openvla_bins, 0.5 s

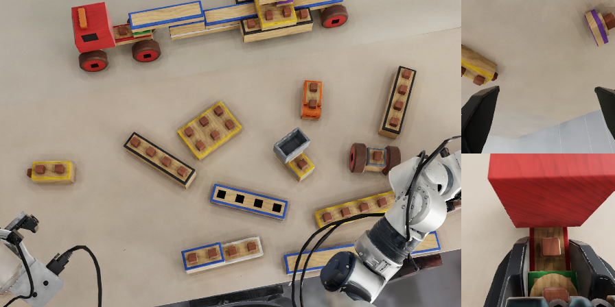R 379 43 905, 68 5 73, 28 91 -31, 31. L -326 132 817, -27 2 96, -68 70 -20, 80. Camera 929, 0 -32 -95

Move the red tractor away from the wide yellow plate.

128 129 128 127 128 130 150 128 128 128 128 128 128 252
